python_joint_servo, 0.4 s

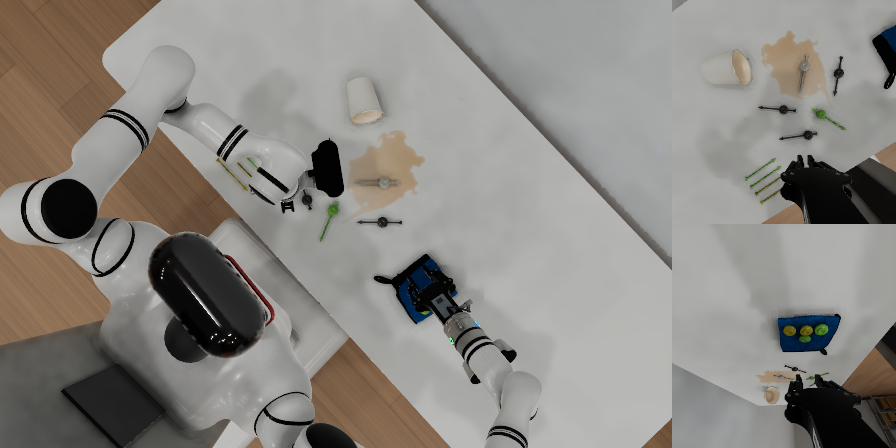R joints 20 67 34 67 146 -49 -113, 292 -208 92, 16 69 -70, -97 23 0, 30. L joints -57 -103 146 95 -55 -84 -47, 232 104 61, 0 5 -100, -61 -79 -4, 13. Camera 197 -74 1321, 5 5 -100, 69 -72 0
right.servo_j([0.358, 1.175, 0.601, 1.172, 2.541, -0.848, -1.975])
right.gripper.move(0.030)
left.servo_j([-0.988, -1.790, 2.553, 1.658, -0.956, -1.470, -0.819])
left.gripper.move(0.013)

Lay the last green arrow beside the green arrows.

right.servo_j([0.391, 1.168, 0.578, 1.187, 2.520, -0.832, -1.949])
right.gripper.move(0.028)
left.servo_j([-1.130, -2.151, 2.410, 1.397, -0.840, -1.581, -1.627])
